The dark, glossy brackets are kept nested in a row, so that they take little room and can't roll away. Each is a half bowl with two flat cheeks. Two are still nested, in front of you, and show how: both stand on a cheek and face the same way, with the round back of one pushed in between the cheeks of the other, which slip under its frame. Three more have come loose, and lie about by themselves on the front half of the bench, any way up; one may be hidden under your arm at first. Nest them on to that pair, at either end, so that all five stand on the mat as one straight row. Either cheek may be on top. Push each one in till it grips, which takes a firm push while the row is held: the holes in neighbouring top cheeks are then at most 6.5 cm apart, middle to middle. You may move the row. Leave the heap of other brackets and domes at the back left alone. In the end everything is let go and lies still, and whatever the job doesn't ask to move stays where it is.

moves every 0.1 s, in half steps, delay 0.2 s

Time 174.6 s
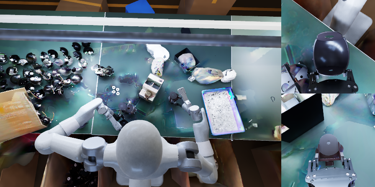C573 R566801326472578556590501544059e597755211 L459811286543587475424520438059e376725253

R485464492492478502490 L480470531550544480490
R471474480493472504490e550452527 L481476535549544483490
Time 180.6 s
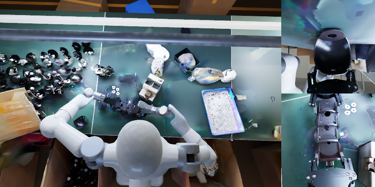C573 R495805306431570519528501596059e594761233 L460804316583550475526504596070e384722274

hold
hold
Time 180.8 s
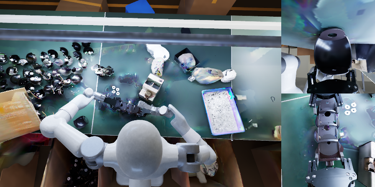C573 R495805306431570519528501596059e594761233 L460804316583550475527504596070e384722274

hold
L485490505
L471482509
L438464515502494506500
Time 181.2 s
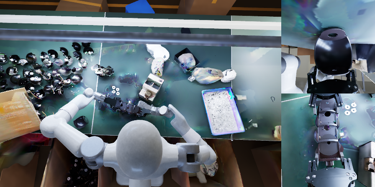C573 R495805306431570519528501596059e594761233 L460804315583550474527505596070e384722274

L414452514502488512500
L394452495503482516500
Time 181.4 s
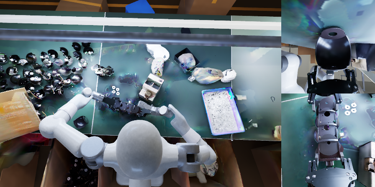C573 R495805306431570519528501596059e594761233 L456802316582550474527505596070e383720272

L387458478505480515500
L380466464505476515500
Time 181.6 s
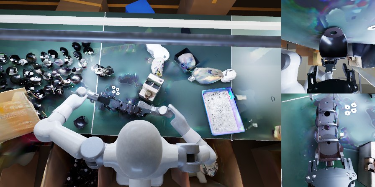C573 R495805306431570519528501596059e594761233 L446797316581554478522506597070e379716267

L382472457503476516500
L382480450502476514500
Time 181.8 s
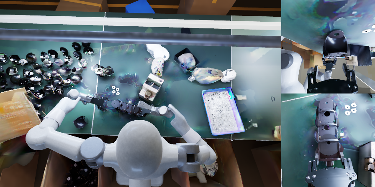C573 R495805306431570519528501596059e594761233 L435793313579559485514506599070e374711258

L384486448504476511500
L384498443504476511500
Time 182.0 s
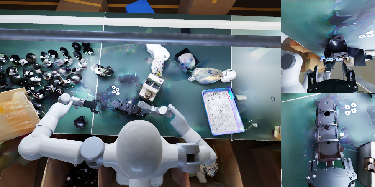C573 R495805306431570519528501596059e594761233 L423791309577563492505506600070e371706248

L384508442501474510500
L383516440500472508500
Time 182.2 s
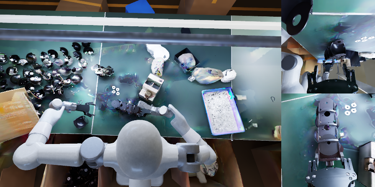C573 R495805306431570519528501596059e594761233 L411790303575566499497504600070e370702239

L384522437500472508500
L386530437500472506500
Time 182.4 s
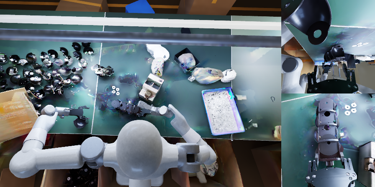C573 R495805306431570519528501596059e594761233 L400791298573569506488504599070e370699232

L388534436500472506500
L390544433499472504500
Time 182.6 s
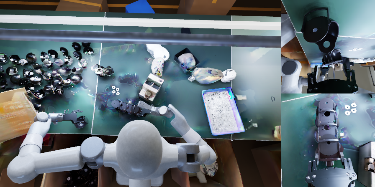C573 R495805306431570519528501596059e594761233 L388793292570570514478503598070e370697228

L392548435499472502500e495510533
L420550449497478503500
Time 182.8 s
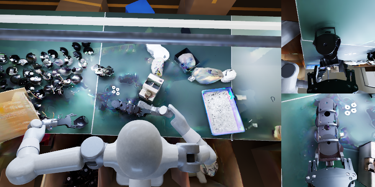C573 R495805306431570519528501596059e594761233 L377797286568571521469501595070e370697228

L447550458495484504500
L481542481498490501500
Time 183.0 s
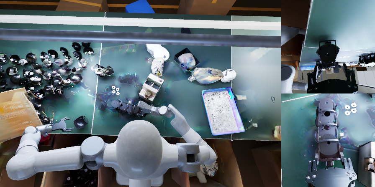C573 R495805306431570519528501596059e594761233 L368801281565571528459501591070e370698231

L500538492498494501500
L509526501
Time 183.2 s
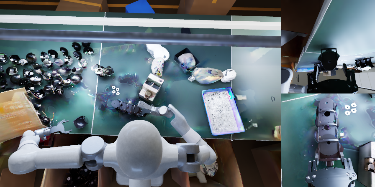C573 R495805306431570519528501596059e594761233 L363805278563571531455501589070e370700235

L509518501
L504510501
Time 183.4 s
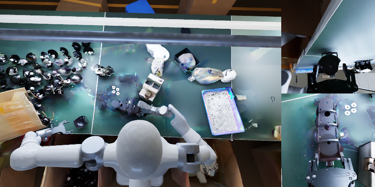C573 R495805306431570519528501596059e594761233 L364809277562571532453501588070e370702237

L502504499
hold
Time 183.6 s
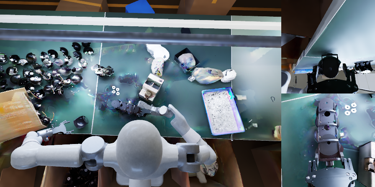C573 R495805306431570519528501596059e594761233 L364810278562572532453502588070e370703237

hold
hold
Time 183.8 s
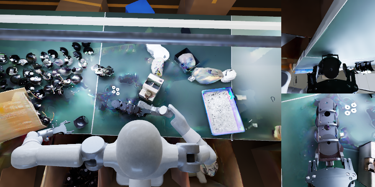C573 R495805306431570519528501596059e594761233 L365811278562571532453502588070e370703238

hold
L503504503500504500500
L506508506500508500500
L512516513502512499500
L515522516501514498500
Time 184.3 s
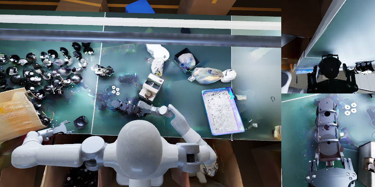C573 R495805306431570519528501596059e594761233 L365811278563571531454502589070e370704238

L521528514499508498500
L524532511
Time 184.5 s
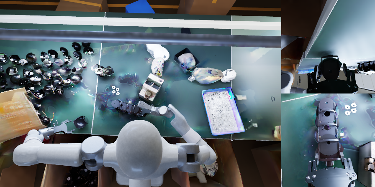C573 R495805306431570519528501596059e594761233 L366813279564571529458501591070e370706241

L525526507
L525520507
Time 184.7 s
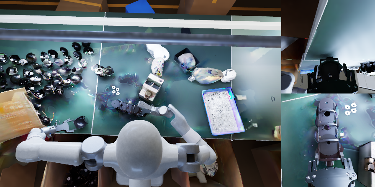C573 R495805306431570519528501596059e594761233 L368816281565571527460501592070e370708243

L516514505
L509510503
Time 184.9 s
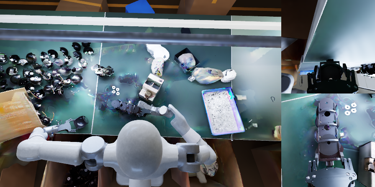C573 R495805306431570519528501596059e594761233 L371818282565571527460501592070e371709244

L504506501
hold
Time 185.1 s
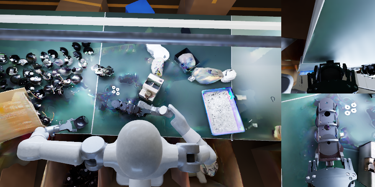C573 R495805306431570519528501596059e594761233 L372819282565571527461501592070e371709244

hold
hold
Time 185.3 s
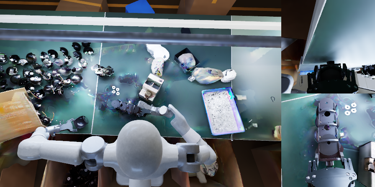C573 R495805306431570519528501596059e594761233 L372820282566571527461502592070e371710245

L500500500500500500460
L500500500500500500460
L500500500500500500460
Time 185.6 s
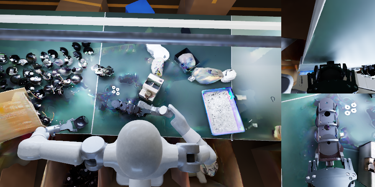C573 R495805306431570519528501596059e594761233 L372820282565571527461502592065e371710245

L500500500500500500460
L500500500500500500460
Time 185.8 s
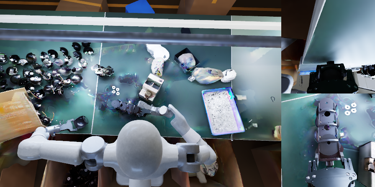C573 R495805306431570519528501596059e594761233 L372820282565571527461502592059e371710245

L500500500500500500460
hold
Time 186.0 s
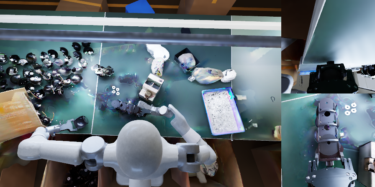C573 R495805306431570519528501596059e594761233 L372820282565571527461502592059e371710244

hold
L500486500
L500472500
L504450507496484499490
L509436514491468497490
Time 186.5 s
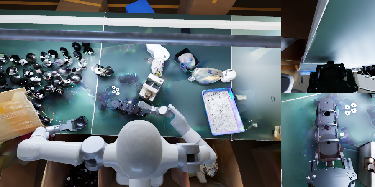C573 R495805306431570519528501596059e594761233 L372818282565571526461502592059e370708243

L521436529486450494490
L536446537481442491490
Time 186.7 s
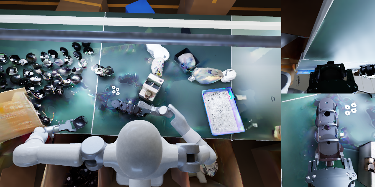C573 R495805306431570519528501596059e594761233 L372814282563572528454506588059e370703238

L551456545477440486490
L555466548476442482490
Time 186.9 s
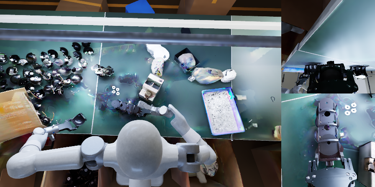C573 R495805306431570519528501596059e594761233 L374809284558574535437513577059e370697229

L560474551473444479490e505474484
L560478551472446477490e505480494
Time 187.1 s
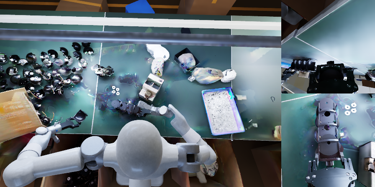C573 R495805306431570519528501596059e594761233 L380805290552575542420526554059e371692223

L562482544467450475490
L560484544466450473490
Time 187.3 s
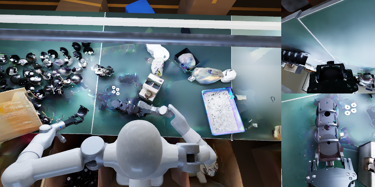C573 R495805306431570519528501596059e594761233 L384803294549575544414535538059e372690222

L561482550466452473490
L564482552464456471490
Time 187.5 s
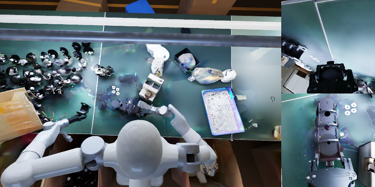C573 R495805306431570519528501596059e594761233 L389802298548576544413546515059e372690222

L562482552464462471490
L557484549465466473490
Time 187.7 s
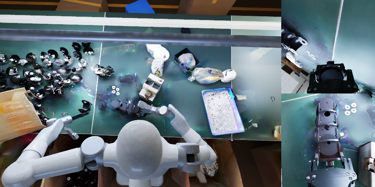C573 R495805306431570519528501596059e594761233 L395801302547577542417555492059e371691223

L552486547463468476490
L547486544462472478490
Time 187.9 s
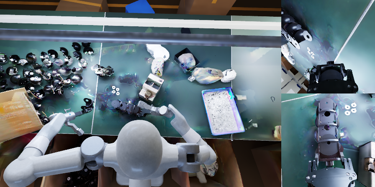C573 R495805306431570519528501596059e594761233 L401800307550578538426561472059e371694226

L546488542463476480490
L545488543463476480490
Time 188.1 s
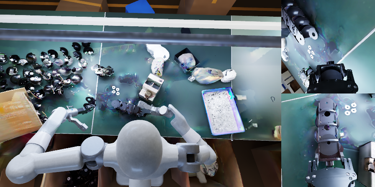C573 R495805306431570519528501596059e594761233 L407799312553579530438561450059e370697231

L546490540459478481490
L546492540455480482490
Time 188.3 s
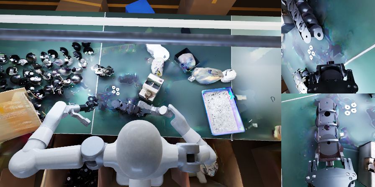C573 R495805306431570519528501596059e594761233 L411798314555579525446558439059e370700235

L550494541451480484490
L552496540447482485490
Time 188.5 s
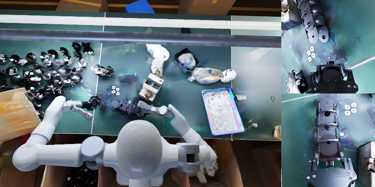C573 R495805306431570519528501596059e594761233 L415798317559579517455549426059e370703241

L551504530446486489490
L549510523449488491490e533552580
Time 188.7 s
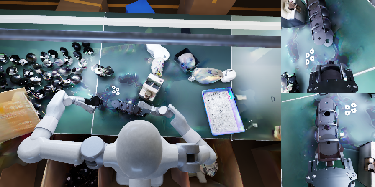C573 R495805306431570519528501596059e594761233 L420797321563577506464536414059e371708250

L545516509456492495490e532546563
L540522500465494496490
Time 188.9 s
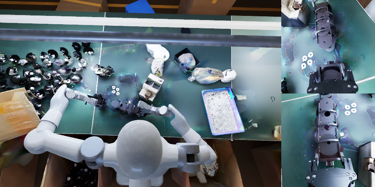C573 R495805306431570519528501596059e594761233 L425798323566575494469519407059e374712258

L530520497480496498490
L520518498494498500490
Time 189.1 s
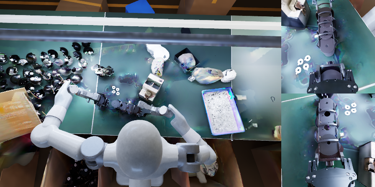C573 R495805306431570519528501596059e594761233 L430800323568572484472506404059e377717264

L510508499
L504502499
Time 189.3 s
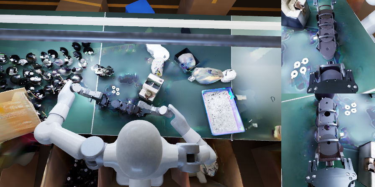C573 R495805306431570519528501596059e594761233 L433802323568571481473501404059e379719267

hold
hold
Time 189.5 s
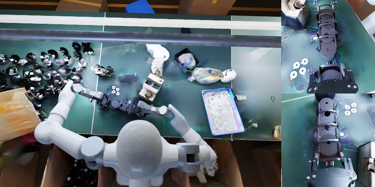C573 R495805306431570519528501596059e594761233 L433802323568571481473500404059e379719267

hold
L508502500501500504490
L516504497504500507490
L527504498509502514490
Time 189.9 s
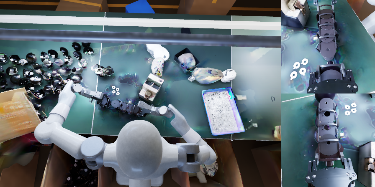C573 R495805306431570519528501596059e594761233 L434803323568571481473500404059e379719267

L530504497510502518490
L536498495507504510490
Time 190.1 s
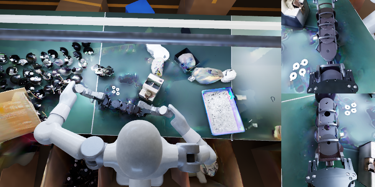C573 R495805306431570519528501596059e594761233 L435804323565574483473501404059e379718266

L534498494504502505490
L527498494501500498490
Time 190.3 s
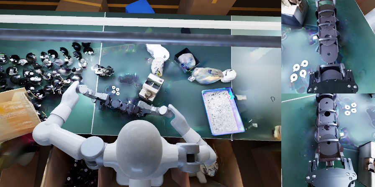C573 R495805306431570519528501596059e594761233 L439804322560578484472502404059e378717266

L524498495499500490490
L519500494496500487490e505500511
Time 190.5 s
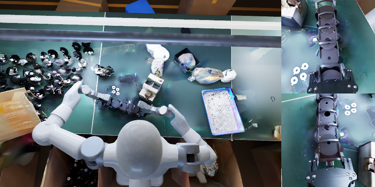C573 R495805306431570519528501596059e594761233 L442804322559579485472503404059e378717266

L515500495495500485490e506500513
L515498495497502490490
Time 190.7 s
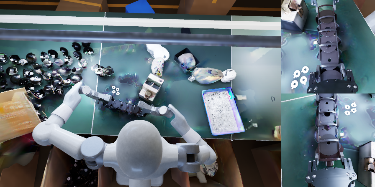C573 R495805306431570519528501596059e594761233 L444804321563576484472503404059e378717266

L519500494498500494490
L520498496
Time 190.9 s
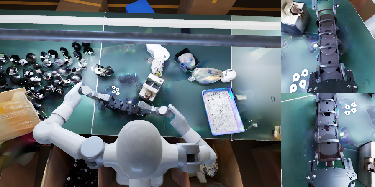C573 R495805306431570519528501596059e594761233 L445804320566573483472503404059e379717267

L513500496
L511498496
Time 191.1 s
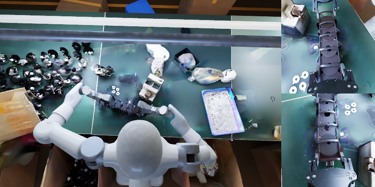C573 R495805306431570519528501596059e594760233 L447804320567572483472503404059e379718267

L511498496
L511498496
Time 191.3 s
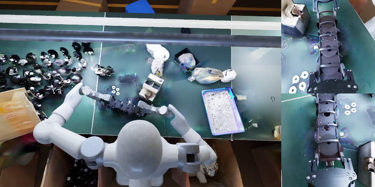C573 R495805306431570519528501596059e594760233 L447804320567572483473503404059e379718267

L511498496
L511498496
L511498496
L510498497
L510498497
R500500500501500502514 L510498497499502498514
R500500500501500502512 L510498497499502498513
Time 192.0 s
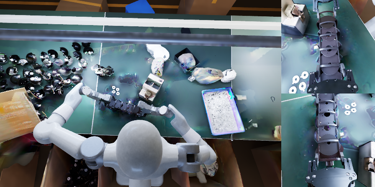C573 R495805306431570519528501596059e594760233 L447804320567572483473503404059e379718267

R500500500500500500510 L510498497499502498511
hold
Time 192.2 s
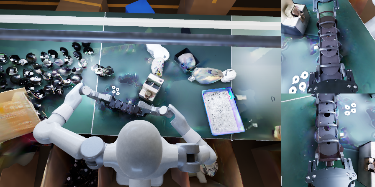C573 R495805306431570519527501596063e594760233 L448804320567572483473503404064e379718267

hold
hold
